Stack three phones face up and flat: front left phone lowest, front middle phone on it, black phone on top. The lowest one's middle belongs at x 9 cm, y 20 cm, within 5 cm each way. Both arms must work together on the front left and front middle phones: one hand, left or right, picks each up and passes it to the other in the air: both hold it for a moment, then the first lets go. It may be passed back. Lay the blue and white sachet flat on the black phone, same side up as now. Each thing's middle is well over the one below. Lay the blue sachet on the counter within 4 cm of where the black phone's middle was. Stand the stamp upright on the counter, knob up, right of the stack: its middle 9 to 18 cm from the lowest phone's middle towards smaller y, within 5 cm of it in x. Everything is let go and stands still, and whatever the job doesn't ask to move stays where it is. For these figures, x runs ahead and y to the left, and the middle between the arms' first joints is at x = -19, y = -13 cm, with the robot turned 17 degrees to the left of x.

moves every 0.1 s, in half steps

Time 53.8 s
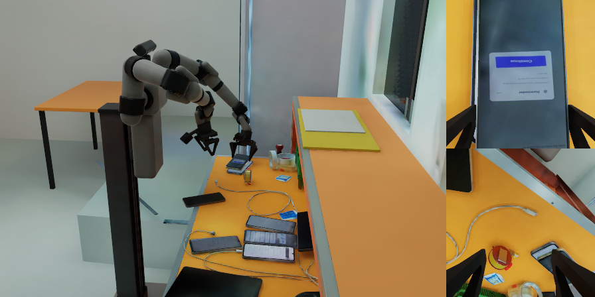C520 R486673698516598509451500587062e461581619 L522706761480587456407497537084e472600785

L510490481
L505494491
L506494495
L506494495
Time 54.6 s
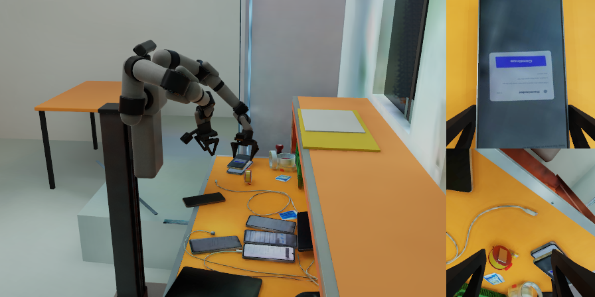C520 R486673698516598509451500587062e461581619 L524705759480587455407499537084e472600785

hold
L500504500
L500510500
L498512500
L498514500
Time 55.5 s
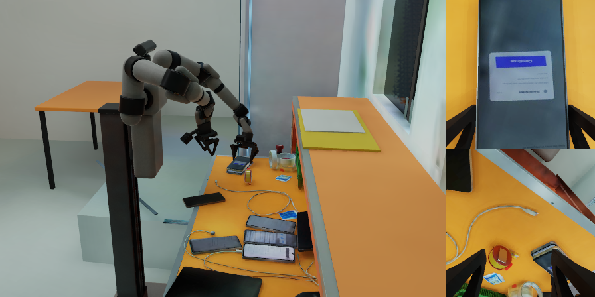C520 R486673698516598509451500587062e461581619 L523708758480586454407498537084e473603784

L502512502
L500508502
L498506502
L498506502
L498506502
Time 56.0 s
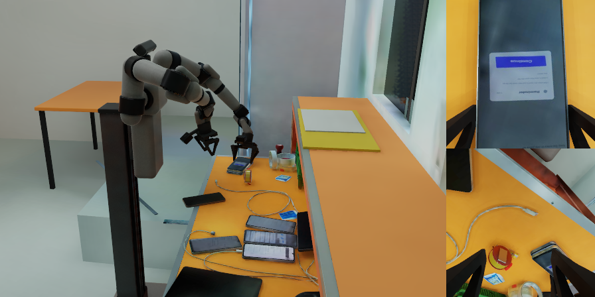C520 R486673698516598509451500587062e461581619 L524708758480586454407498537084e474603784

L498506502
L498504502
hold
R506502499e502502502
R520508498502504500500e504504502
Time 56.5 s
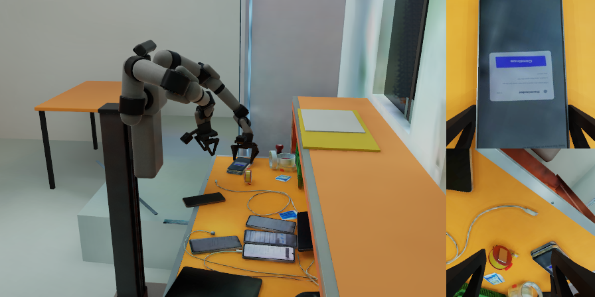C520 R486673698516598509451500587062e461581619 L524708758480587454407499538084e474603784

R539516492502508500500e508508503
R557524488504512498500e513514505
R575532484506514497500e517518506
R588538479506516497500e519522510
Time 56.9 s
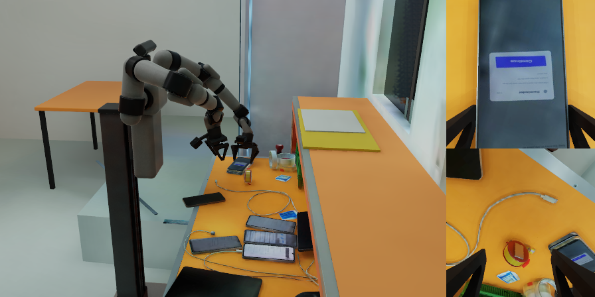C520 R499678694518598509459499591062e463583621 L524708758480587454407499538084e474603784

R599542469506520495500e521526512
R605546463507520493500e521528512
R610548452507520493500e524532514
R612550442505522493500e524534516
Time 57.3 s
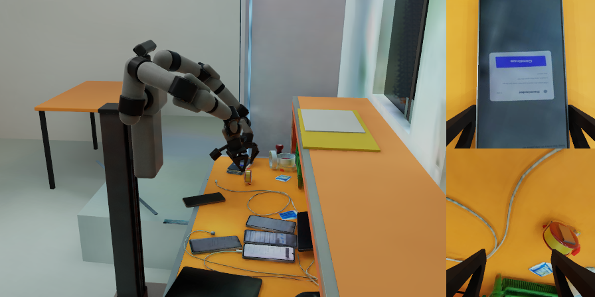C520 R519686686524597510471497596062e467588623 L524708758480587454407499538084e474603784

R612548434505522491500e524536518
R607548428505520489500e522536518
R598546421503520490500e522538518
R590544416503520490500e520538520
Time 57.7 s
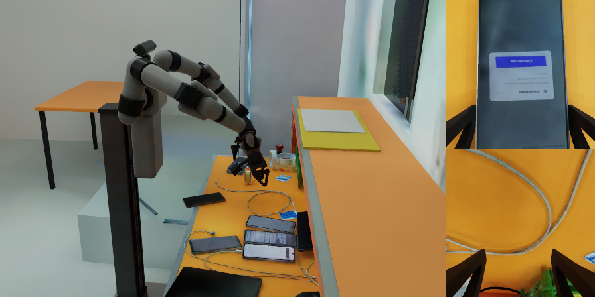C520 R544695667533594507488497599062e471595627 L524708758480587454407499538084e474603784

R579540415503518490500e518536520
R569536412501516490500e518536520
R557532413499514492500e516534520
R548526419499512492500e514532519
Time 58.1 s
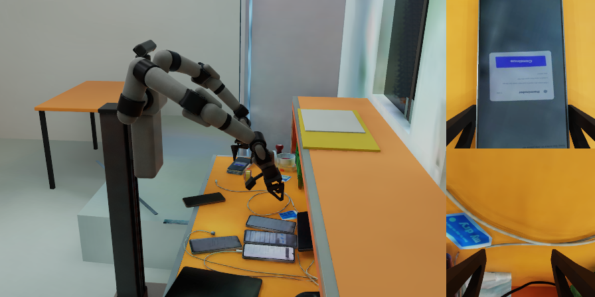C520 R557701649540592503498498600062e474601630 L524708758480587454407499538084e474603784

R536524426499510492500e512530517
R525522433499510494500e510528515
R516518444500508496500e508524515
R512514459500506496500e507520513
